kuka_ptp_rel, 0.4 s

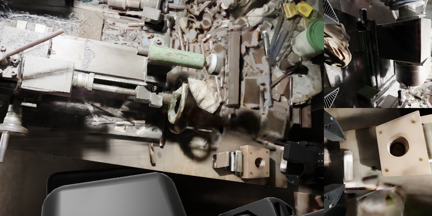R joints 22 -140 62 -119 -41 -14 6, 135 -564 33, -3 -4 -100, 95 -30 -2, 80. L joints 43 29 84 -149 40 67 -62, 259 436 240, 74 -32 -59, -39 -92 1, 108. Camera 160 1 858, 18 -19 -97, -4 -98 18

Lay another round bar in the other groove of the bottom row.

R: PTP_REL {A1 2.51, A2 3.49, A3 -2.79, A4 1.16, A5 2.48, A6 2.90, A7 -1.75}
R: GRIP(80.1)
